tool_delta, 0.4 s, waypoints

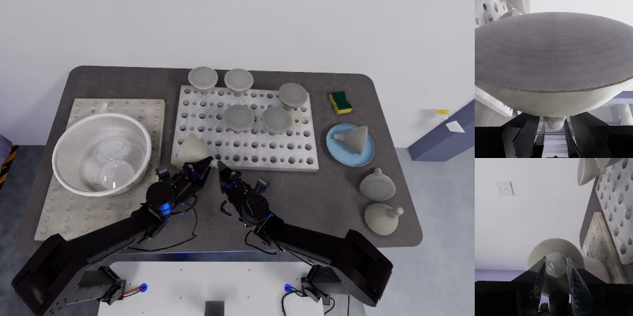R 0 713 320, -52 1 85, 1 100 -1, 23. L -31 713 331, 66 0 75, 0 -100 0, 33. Camera 925, 6 90 44, 100 -7 0

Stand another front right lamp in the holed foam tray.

R500500500500500500477 L500500500500500500467
